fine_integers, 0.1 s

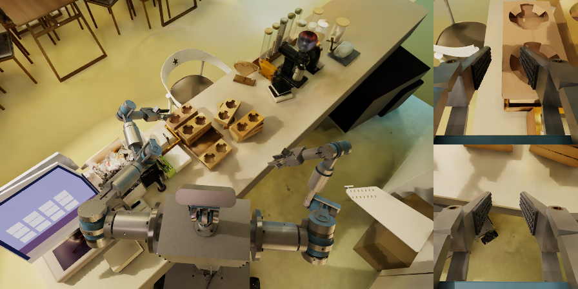R 418 -299 229, 27 42 -87, 83 -55 -1, 38. L 756 301 105, 57 -50 -66, -66 -75 -1, 39. Camera -162 -34 1406, 48 2 -87, 7 -100 2
41776,-29865,22912,-24830,-13326,-6531,3842,75553,30061,10483,24515,-9358,11179,3909

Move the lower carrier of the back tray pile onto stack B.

41785,-29866,22920,-24829,-13324,-6531,4022,75644,29931,9671,24534,-9282,11119,3963
